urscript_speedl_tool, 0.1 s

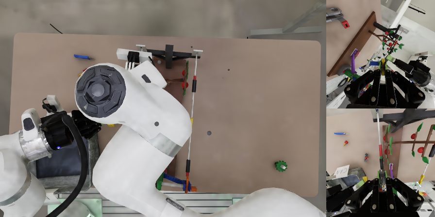R -87 618 27, 0 100 0, 100 0 -6, 18. L -171 628 -9, 90 25 35, 4 -86 51, 11. Camera 852, -2 100 2, 100 2 0

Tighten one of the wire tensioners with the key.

speedl(in_tool([0.000, 0.000, 0.000, 0.00, 0.00, 0.00]), a=5) # right
rq_move(255) # right
speedl(in_tool([0.000, 0.000, 0.000, 0.00, 0.00, 0.00]), a=5) # left
rq_move(255) # left
